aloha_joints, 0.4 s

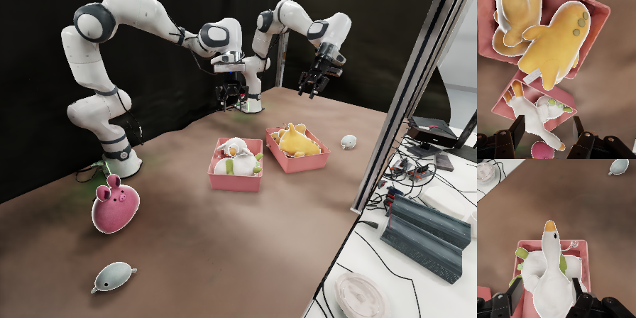R joints 8 3 45 -109 -31 103 115, 423 -160 340, 32 -33 -89, -79 -61 -6, 63. L joints -12 21 -14 -84 -26 110 -90, 597 150 363, -9 -49 -87, 96 -26 4, 63. Camera 1042 -820 724, -54 61 -58, 75 66 0
[-0.214, 0.367, -0.237, -1.466, -0.449, 1.916, -1.579, 0.72, 0.145, 0.056, 0.790, -1.901, -0.540, 1.799, 2.013, 0.72]

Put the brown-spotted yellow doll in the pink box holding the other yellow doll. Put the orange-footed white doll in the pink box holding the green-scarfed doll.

done
